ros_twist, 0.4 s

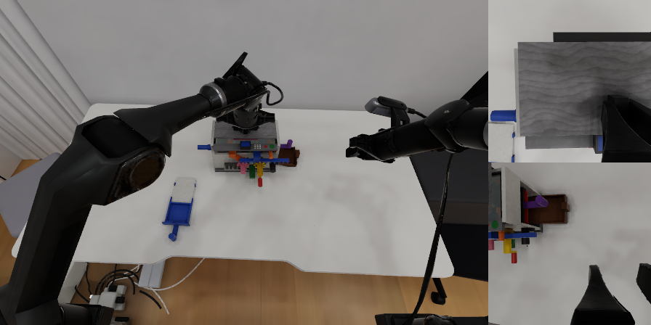R 369 -270 205, 38 26 -89, 3 -96 -27, 39. L 468 8 175, 35 2 -94, 3 -100 -1, 12. Camera 22 -2 684, 54 2 -84, 3 -100 0

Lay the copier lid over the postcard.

right_twist: {linear: {x: 0.000, y: 0.000, z: 0.000}, angular: {x: 0.00, y: 0.00, z: 0.00}}
right_gripper: {position: 0.038}
left_twist: {linear: {x: -0.001, y: 0.001, z: -0.003}, angular: {x: 0.00, y: 0.00, z: 0.00}}
left_gripper: {position: 0.000}
